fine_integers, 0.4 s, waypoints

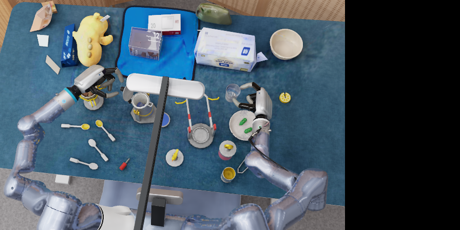R 503 -222 91, 42 88 -21, 89 -44 -6, 46, tips -18 94 124, -32 135 138, -27 82 75, -44 82 67, -61 88 57. L 448 188 185, -24 -97 0, 94 -24 23, 33, tips 33 92 116, 58 127 135, 54 83 87, 90 89 99, 80 91 59. Camera -82 -48 1505, 32 3 -95, 11 -99 0
50323,-22178,9109,-17360,-10208,-13512,4565,-1781,9394,12421,-3168,13456,13847,-2704,8173,7455,-4411,8244,6748,-6053,8794,5667,44820,18773,18533,14654,8886,-12185,3341,3285,9244,11576,5840,12663,13464,5421,8282,8671,9008,8908,9943,8029,9079,5888

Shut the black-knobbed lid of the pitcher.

48729,-12549,13792,-17223,-9151,-11491,3107,-1653,9803,11978,-3210,12859,13755,-2703,8174,7453,-4411,8244,6747,-6053,8794,5667,44805,18777,18520,14661,8897,-12174,3119,3291,9236,11588,5839,12681,13468,5417,8281,8666,9008,8907,9943,8027,9078,5886
